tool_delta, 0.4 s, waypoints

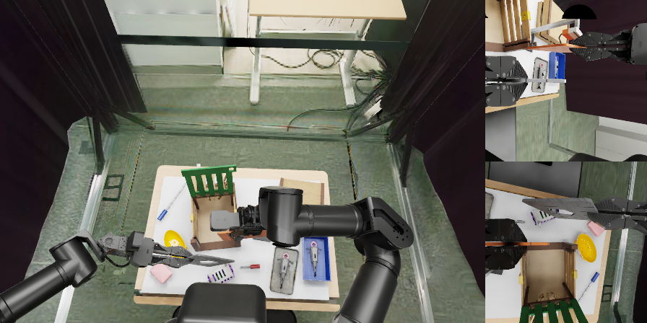R -30 984 263, -31 95 4, -9 -7 99, 5. L -175 1016 187, 89 46 -3, -4 0 -100, 5. Camera 1292, 0 88 47, 100 0 0

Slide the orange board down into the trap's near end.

R577532528506500500495 L500500500500500500495
